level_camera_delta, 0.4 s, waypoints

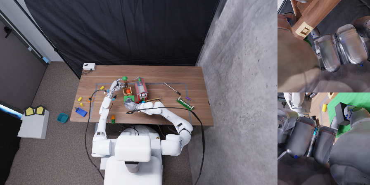R -111 1240 551, -11 50 86, 99 12 6, 12, tips -52 -152 231, -51 -171 231, -28 -145 135, -6 -146 132, 13 -153 122. L -150 1200 722, 97 13 21, -22 5 97, 30, tips -70 147 217, -71 188 219, -37 152 123, -16 154 122, 3 162 113. Camera 1455, -2 89 46, 100 2 0

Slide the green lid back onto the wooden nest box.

R488503507501501496488i500500500 L497500502500500500470t500500500i500499500r500500500
